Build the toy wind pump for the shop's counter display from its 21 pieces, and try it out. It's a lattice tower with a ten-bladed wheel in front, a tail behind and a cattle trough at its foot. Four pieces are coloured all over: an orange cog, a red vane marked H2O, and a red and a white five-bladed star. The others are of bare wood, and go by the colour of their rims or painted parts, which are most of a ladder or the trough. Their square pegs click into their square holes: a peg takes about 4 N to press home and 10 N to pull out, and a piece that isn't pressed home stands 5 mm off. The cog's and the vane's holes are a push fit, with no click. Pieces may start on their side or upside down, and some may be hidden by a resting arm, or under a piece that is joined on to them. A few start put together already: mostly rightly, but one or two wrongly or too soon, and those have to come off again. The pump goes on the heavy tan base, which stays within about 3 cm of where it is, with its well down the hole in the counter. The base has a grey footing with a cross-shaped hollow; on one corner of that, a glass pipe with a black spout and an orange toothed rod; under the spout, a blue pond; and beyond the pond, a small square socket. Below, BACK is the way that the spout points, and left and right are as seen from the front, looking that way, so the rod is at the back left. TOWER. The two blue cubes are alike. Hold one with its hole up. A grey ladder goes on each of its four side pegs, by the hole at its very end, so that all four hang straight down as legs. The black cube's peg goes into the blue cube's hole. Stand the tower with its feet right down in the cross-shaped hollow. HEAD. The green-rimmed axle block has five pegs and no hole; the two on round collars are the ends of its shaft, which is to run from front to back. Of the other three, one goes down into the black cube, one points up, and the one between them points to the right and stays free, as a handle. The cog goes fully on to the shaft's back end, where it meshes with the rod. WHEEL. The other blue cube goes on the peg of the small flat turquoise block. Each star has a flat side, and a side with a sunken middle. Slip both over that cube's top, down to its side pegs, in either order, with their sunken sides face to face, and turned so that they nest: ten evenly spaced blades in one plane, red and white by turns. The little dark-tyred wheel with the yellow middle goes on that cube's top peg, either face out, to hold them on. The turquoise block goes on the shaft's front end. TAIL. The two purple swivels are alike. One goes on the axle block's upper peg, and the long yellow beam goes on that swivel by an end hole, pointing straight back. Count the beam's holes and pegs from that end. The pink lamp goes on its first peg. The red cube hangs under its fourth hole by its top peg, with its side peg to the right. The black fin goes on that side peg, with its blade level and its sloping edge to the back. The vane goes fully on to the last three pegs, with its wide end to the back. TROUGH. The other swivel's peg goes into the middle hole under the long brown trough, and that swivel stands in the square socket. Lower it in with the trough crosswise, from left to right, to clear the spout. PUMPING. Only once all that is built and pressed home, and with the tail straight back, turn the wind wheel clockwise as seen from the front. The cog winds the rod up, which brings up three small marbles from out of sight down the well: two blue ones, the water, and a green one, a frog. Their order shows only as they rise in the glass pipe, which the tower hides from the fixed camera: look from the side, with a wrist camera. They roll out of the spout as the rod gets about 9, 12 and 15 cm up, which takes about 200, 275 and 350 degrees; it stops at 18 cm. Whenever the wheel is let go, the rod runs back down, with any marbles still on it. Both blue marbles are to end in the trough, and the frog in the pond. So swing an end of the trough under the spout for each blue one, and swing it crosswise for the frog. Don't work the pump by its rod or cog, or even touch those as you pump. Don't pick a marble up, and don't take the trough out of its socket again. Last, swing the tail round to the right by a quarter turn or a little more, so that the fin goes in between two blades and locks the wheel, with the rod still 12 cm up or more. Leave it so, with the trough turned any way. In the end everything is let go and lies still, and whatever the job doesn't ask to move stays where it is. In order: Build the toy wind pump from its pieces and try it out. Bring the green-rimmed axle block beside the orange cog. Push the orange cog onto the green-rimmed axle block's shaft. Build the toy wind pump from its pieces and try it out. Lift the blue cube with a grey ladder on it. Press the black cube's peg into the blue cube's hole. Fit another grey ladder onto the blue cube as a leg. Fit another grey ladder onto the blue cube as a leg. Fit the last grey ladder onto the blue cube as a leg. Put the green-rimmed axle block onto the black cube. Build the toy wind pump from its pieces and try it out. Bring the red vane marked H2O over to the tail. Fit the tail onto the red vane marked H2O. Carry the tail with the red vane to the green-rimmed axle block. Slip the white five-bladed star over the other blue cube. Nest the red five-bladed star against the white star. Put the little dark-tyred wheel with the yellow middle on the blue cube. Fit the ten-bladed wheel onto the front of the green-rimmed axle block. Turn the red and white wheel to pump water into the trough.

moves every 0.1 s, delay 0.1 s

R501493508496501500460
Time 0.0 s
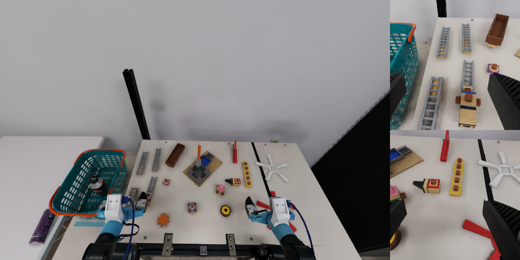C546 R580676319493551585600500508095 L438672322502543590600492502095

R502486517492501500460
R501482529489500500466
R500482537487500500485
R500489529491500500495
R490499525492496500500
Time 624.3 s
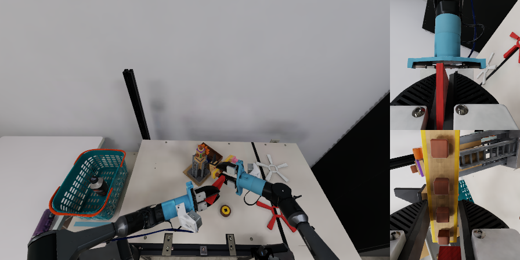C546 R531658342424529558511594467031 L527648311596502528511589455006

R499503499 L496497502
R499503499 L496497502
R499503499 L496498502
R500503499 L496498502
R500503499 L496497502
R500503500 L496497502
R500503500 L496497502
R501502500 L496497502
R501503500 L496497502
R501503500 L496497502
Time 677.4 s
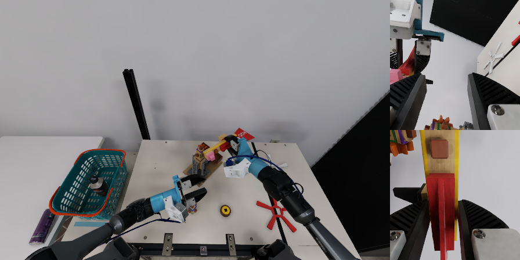C546 R538627357462531587466408518031 L514648320594495534518591463047

R507496492502501497490 L493472520513491497500
R503493494 L497475521509493496500
R502492496 L501481521506495496500
R501492496502500503490 L503486521504496496500
R501492496502500503490 L503487518503497496500
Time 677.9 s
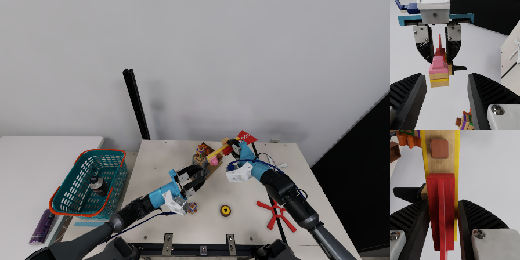C546 R540628355464533587462410519031 L513640328590487542525593475047

R501491497502500503490 L503488515502497496500
R500490497502500503490 L503489513502498496500
R500490497502500503490 L502490512502498497500
R501490497502500503490 L503491508503499498500
R501490497502500503490 L503492508502499498500
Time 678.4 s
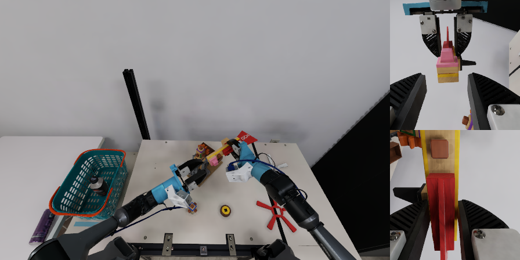C546 R540628355464534587462410519031 L514638332588484545529593476047

R500490497502500503490 L504493509501500497500
R500490497502500503490 L504494508501500497500
R500490497502500503490 L503494506
R500490497502500503490 L502494504
R500490497502500503490 L502494503
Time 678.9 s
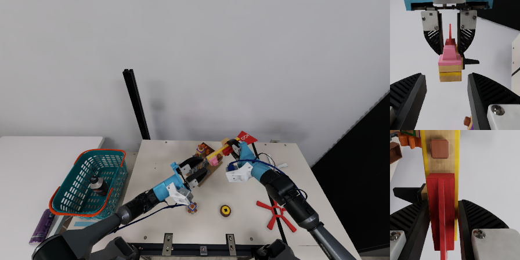C546 R540628355464534587462410520031 L514638334587482546531592476047

R500490497502500503490 L502495503
R500490497503499502490 L502495503
R500490497503499502490 L502495502
R500489497503500502490 L502495502
R500489497502500503490 L502495502
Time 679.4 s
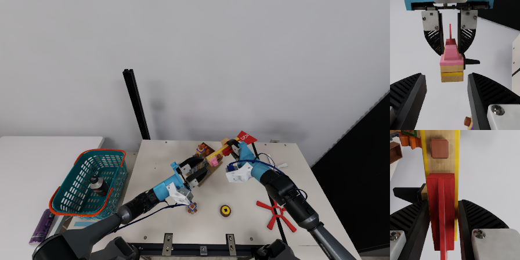C546 R540628355464534587461410519031 L514638334587482546531592476047

R501489497502500504490 L502495502
R501490497502500503490 L502495502
R500489497502500503490 L502495502
R501489497502500503490 L502495502
R501489497502500504490 L502495502
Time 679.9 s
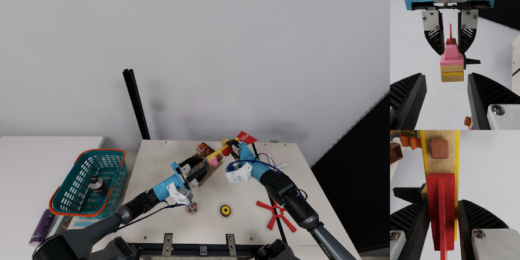C546 R540629355464534587461410520031 L514638334587482546531592476047

R500488497503500504490 L502495502
R500488498503500503490 L502496501
R501488498503500504490 L501498501
R501488498503500503490
R501488498503500503490
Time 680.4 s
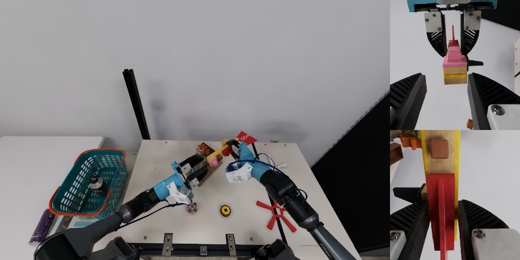C546 R540629355464534587461410520031 L515637335587481546532592477047

R501488498503500504490
R501488498503500503490
R501488498503500503490
R501488498503500503490
R501488498503500503490
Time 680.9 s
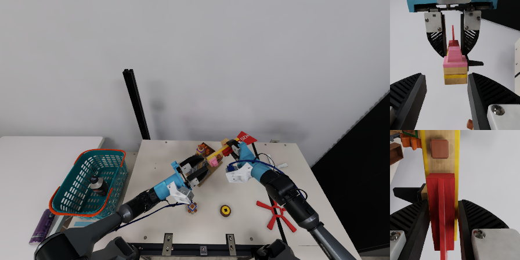C546 R540629355464535587461410519031 L515637335587481546532592477047

R501488498503500504490
R501488498503500504490
R501488498503500504490 L506501504499500498500
R501488498503500504490 L513502507499500497500
R501488498503500504490 L516502509499500497500
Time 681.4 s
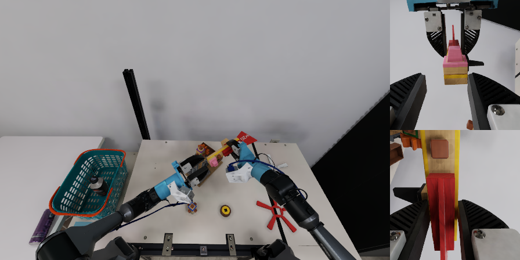C546 R540629355464535587461410520031 L517637336587480546533591477047

R501488498503500504490 L515501508
R501488498503501503490 L513500506499500498500
R501488498503501503490 L510499503
R501488498503501504490 L508498503
R500488497503500503490 L508498503
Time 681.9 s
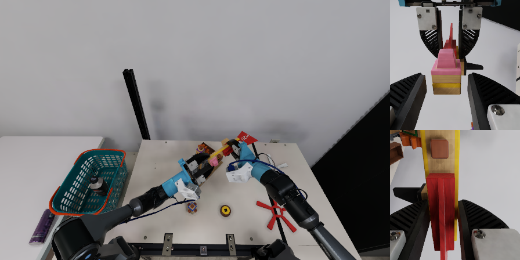C546 R540629355465534587462410520031 L522637339586479547536590476047

R499488497503499503490 L509498503
R499488497503499503490 L508498502
R500488497503500503490 L507499501
R500488497503500504490 L505500501
R500488497503500504490 L504502501
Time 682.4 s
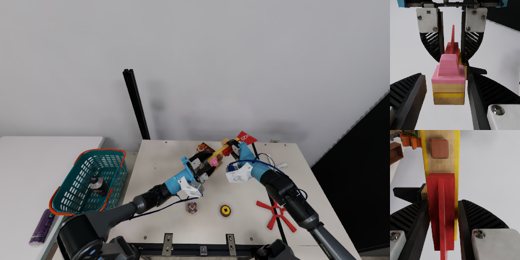C546 R540629355464534587461410520031 L524636340586477546537590476047

R500488497503500503490 L503503500
R500488497503500503490 L502504499
R500488497503500503490 L502504499
R500488497503500503490 L502504499
R500488497503499503490 L502504499
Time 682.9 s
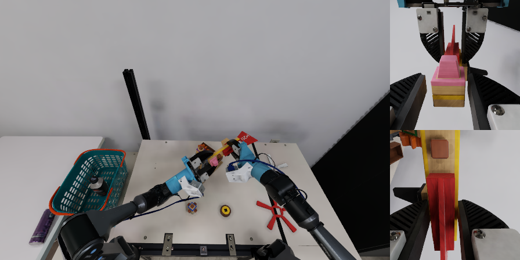C546 R540629355465534587461410520031 L524636340586477546537590476047

R500489497503499503490 L502504499
R500489497503499503490 L501503499
R501488498503500504490 L502504500
R501488498503501504490 L501503500
R501488498503501504490 L501502499
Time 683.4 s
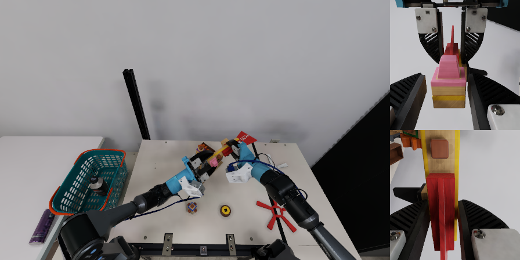C546 R540629355464535587461410520031 L525636340586477546536590476047

R501488498503500504490 L501502499
R500489497503500503490 L501502499
R499488497503499503490 L501502499
R500488497502500504490 L501502499
R500488497503500503490
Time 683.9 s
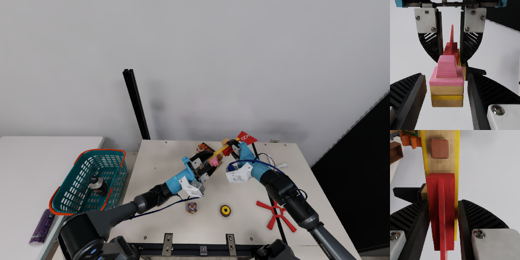C546 R540629355464534587461410520031 L525636340586478546536590476047

R500488497503500504490
R500488498503500504490
R500488497503500503490
R500488497503500503490
R500488497503500503490
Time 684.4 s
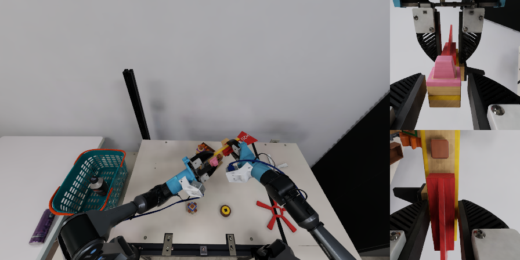C546 R540629355465534587462410520031 L525637340586479546536590476047

R500488497503499503490
R500489497503499503490
R500488497503499503490
R501488498503500504490
R501488498503501504490
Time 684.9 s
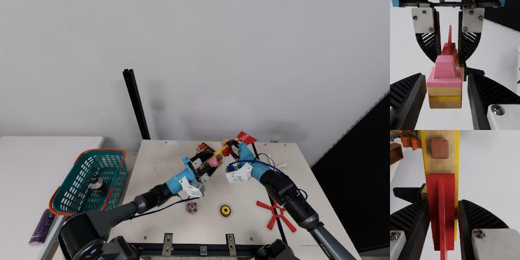C546 R540629355464535587460410519031 L525637340586479546535590476047

R501488498503501504490
R501488498503500504490
R500488497503500503490
R499488497503499503490
R500488497503500504490
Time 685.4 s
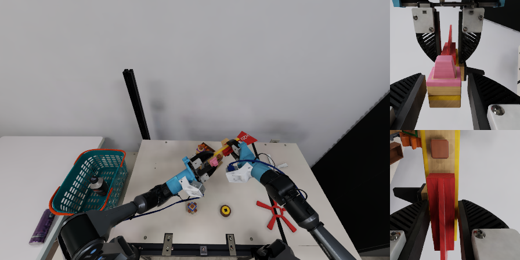C546 R540629355465534587461410520031 L525637340586479546535590476047

R500488497503500503490
R500488497503500504490
R500488497503500504490
R500488497503500503490 L500500500500500499460
R500488497503500503490 L500500500500500499460
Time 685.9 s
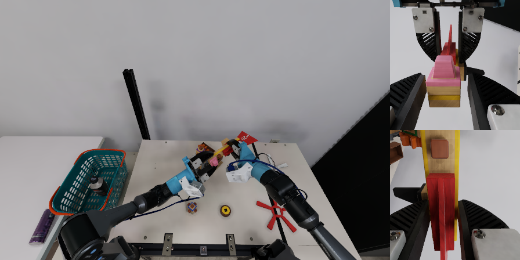C546 R540629355465534587461410520031 L525637340586479546536590476033

R500489497503499503490 L499500500500500499468
R500488497503499504490 L500500500500500500470
R499488497503499503490 L500500500500500500470
R499488497503499503490 L500500500500500500470
R499488497503500503490
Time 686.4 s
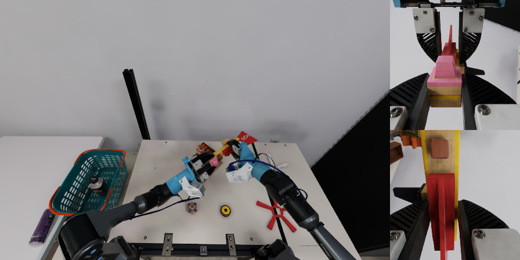C546 R540629355464535587461410520031 L525637340586479546536590475031

R499488497503500503490
R500488497503500504490
R500488497503500504490
R500488497503500504490
R500488497503500504490
R500488497503500504490
R499488497503500504490
R500488497503500504490
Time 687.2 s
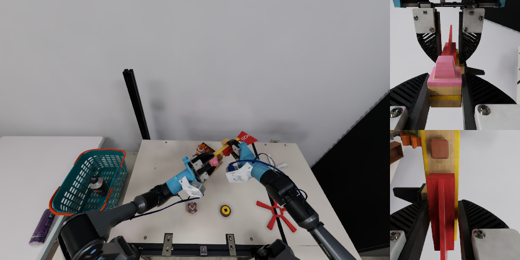C546 R540629355465534587461410520031 L525637340586479546536590475031

R500488497503500504490
R500488497503499504490
R500488497502500504490
R499488497503499504490
R499488497503500504490
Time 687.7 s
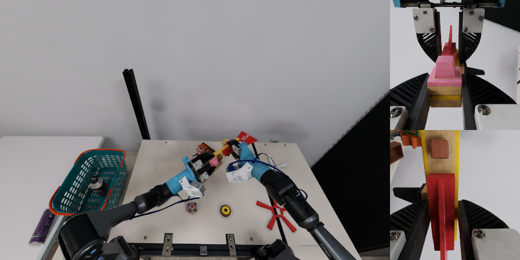C546 R540629355465535587461410520031 L525637340586479546536590475031

R500488497503500503490
R500488497502500504490
R499488497503500504490
R500488497503500504490
R500488497502500504490
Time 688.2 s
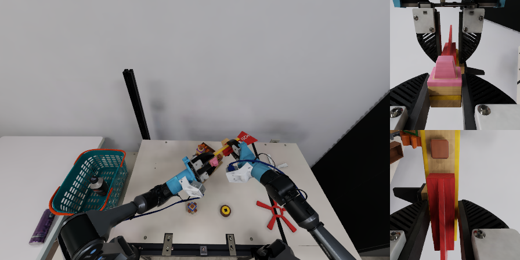C546 R540629355465534587461410520031 L525637340586479546536590475031

R500488497502500504490
R499488497503500504490
R500488497503500504490
R500488497502500504490
R500488497502499504490
R500488497503499504490
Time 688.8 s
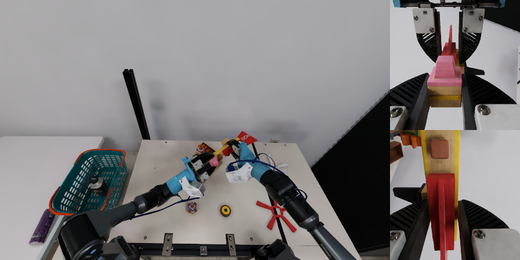C546 R540629355465534587461410520031 L525637340586479546536590475031

R499488497503499504490
R499488497503500504490
R499488497503500503490
R500488497503500504517
R500488497503500504517
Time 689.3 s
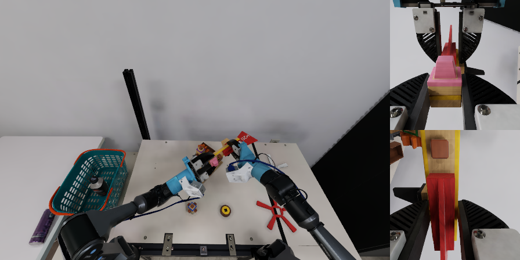C546 R540629355465534587461410520032 L525637340586479546536590475031

R500488497503500504514
R500490498502500503500
R499491498502500503500
R499491498502500503500
R500491498502500503500
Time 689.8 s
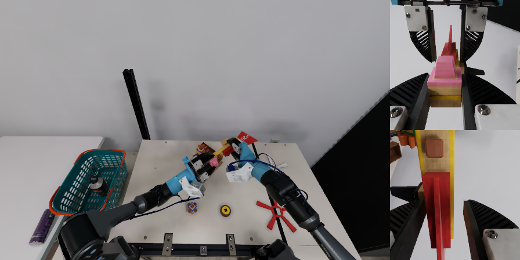C546 R540628355464533587462410519047 L525637340586479547535590475031

R503489490502500503500
R507486483502500502500
R511486476 L499499500
R513487472 L499500501
R510490478 L499501505494501497490
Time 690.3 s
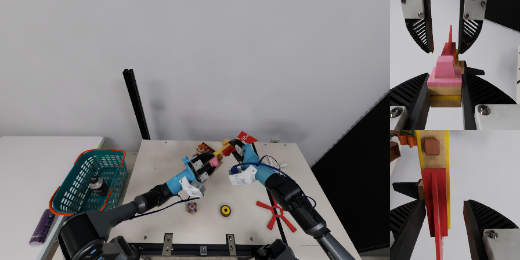C546 R542624349464531588463409517047 L525637340586479546535590475031

R507494485 L499501509490501495490
R504497493 L498502515483501492490
R503498496 L498502519479501491490
R502497497 L497502522477500490490
R501497496 L497503523476500490490
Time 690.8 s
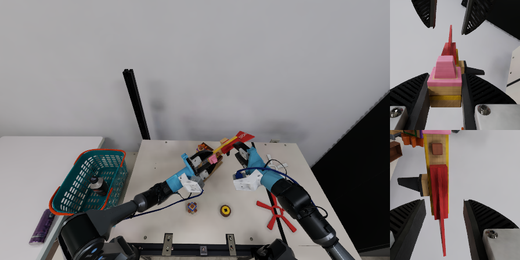C546 R544623346464532588462409517047 L524637344585482550543579457031

R501497496 L496503523477500489490
R501497497 L495503523477500489490
R501497497 L495503522477499488490
R501497497 L495502522477499488490
R501497497 L494502521477498487490
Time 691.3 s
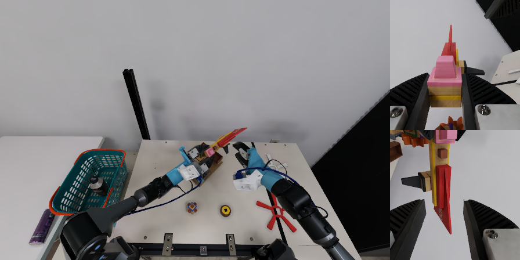C546 R544623346464532588462409518047 L522638353581487557554554435031

R502497497 L493502522477497487490
R502497497 L492502521478497487490
R501498498 L491502522478497486490
R500499498 L494501516485498490490
R500499498 L495501514487498491490
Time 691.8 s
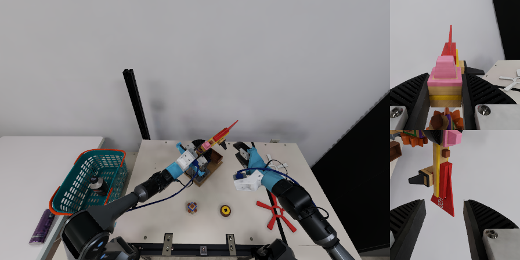C546 R544623346464531588463409517047 L519638361577492564563523426031

R500499498 L496500512488498492490
R501499498 L495499513488497492490
R501499498 L496499510492498494490
R501499498 L497499509493498495490
R501499498 L496499509492498494490
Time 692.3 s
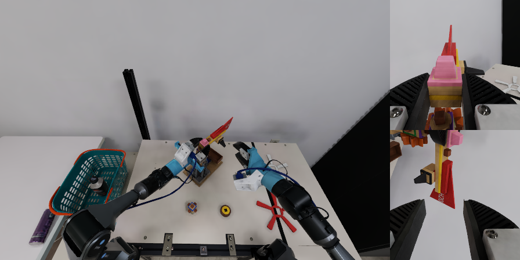C546 R544623346464531588463409517047 L518638364574495567567508426031

R500499498 L496499510491498493490
R500499498 L495499510491498493490
R501499498 L497498509494498495490
R501499498 L498498507495498497490
R501499498 L499498505498499498490
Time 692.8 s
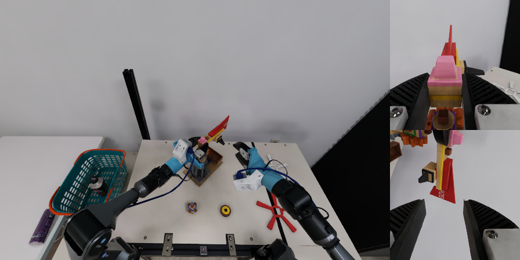C546 R544623346464531588463409517047 L516638367572497569569495428031

R500499498 L499498504
R500499498 L500497503
R500499498 L500497503
R501499498 L500497503
R501499498 L500497503
R501499498 L500496503
R501499498 L500496503
R501499498 L500496502
R500499498 L500496502
R500499498 L501496502
R500499498 L501496502
R501499498 L500496502
R501499498 L500496503
R501499498 L501496502
R501499498 L501496502
R501499498 L500496502
R501499498 L500496502
R500499498 L501496502
R500499498 L501496502
R500499498 L500496502
R501499498 L500496502
R501499498 L501496502
R501499498 L501496502
R501499498 L500496502
R501499498 L500501503501499500490
L500505503501498500490
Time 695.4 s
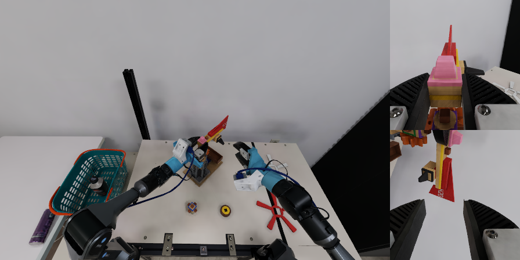C546 R544622346464531588463409517047 L516639367572497570570494428031

L499508503
L499507502
L501507500501499499490
L501507500
L501507500501499500490
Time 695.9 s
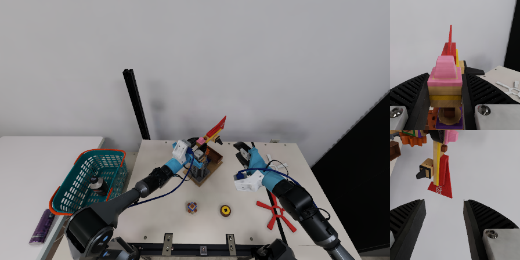C546 R544622345464531588463409517047 L514642368569497572572494431031

L502507500
L503505499
L503503499
L503501499
L503500499
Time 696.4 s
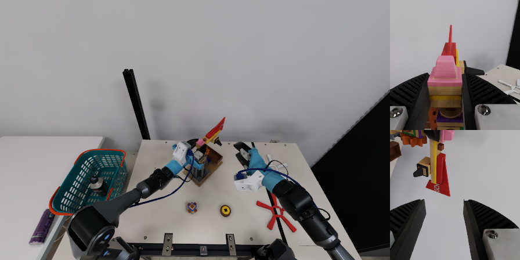C546 R544622345464531588463409517047 L514644369569497573572495431031

L503500499
L503500499
L503500499
L502500499
hold
hold
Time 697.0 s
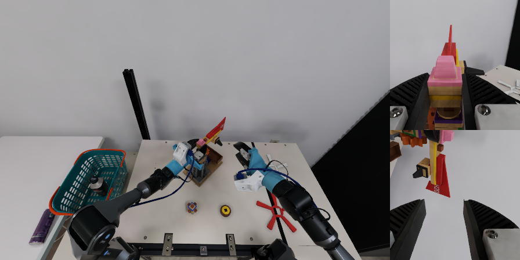C546 R544622345464531588463409517047 L515644368569497572572495431031

hold
L501501500500498499490
L501501499500496499490
L501502500500496500490
L499503501
L499503501
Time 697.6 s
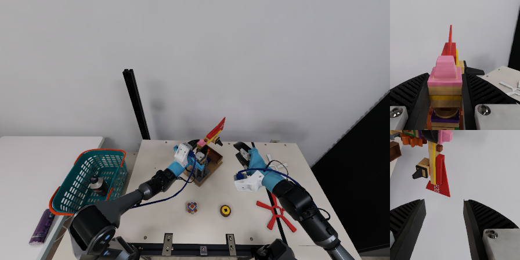C546 R544622345464531588463409517047 L515644368567496575574495433031

L500503500
L500503500
L500503500
L500504500
L500505500
